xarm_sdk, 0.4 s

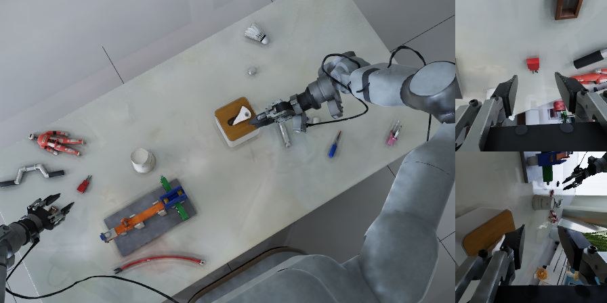R 439 -249 188, 18 87 -47, 11 45 88, 42. L 533 350 63, 35 -60 -72, 86 51 -1, 45. Camera 143 0 1365, 21 -12 -97, -48 -88 0
right.set_servo_cartesian([438.9, -248.6, 188.5, 117.8, -0.8, 168.1])
right.set_gripper_position(360)
left.set_servo_cartesian([532.7, 349.6, 62.5, -179.3, 44.2, 121.4])
left.set_gripper_position(384)

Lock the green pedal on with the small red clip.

right.set_servo_cartesian([440.2, -248.0, 189.9, 117.6, -0.7, 168.0])
right.set_gripper_position(364)
left.set_servo_cartesian([539.8, 348.2, 53.0, -180.0, 45.2, 119.9])
left.set_gripper_position(387)
